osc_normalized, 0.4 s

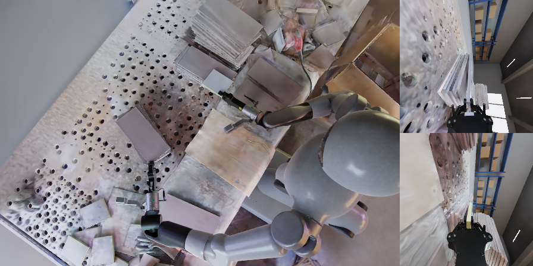R 475 -148 122, 97 -6 -22, 22 -1 98, 12. L 564 308 114, 60 -77 -20, 12 -16 98, 11. Camera 339 255 1281, 10 -16 -98, -84 -54 0

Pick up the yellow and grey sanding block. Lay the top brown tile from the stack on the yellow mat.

[0.001, 0.000, 0.124, 0.003, -0.066, 0.003, 1.00, -0.004, 0.004, 0.132, -0.112, -0.087, -0.002, 1.00]
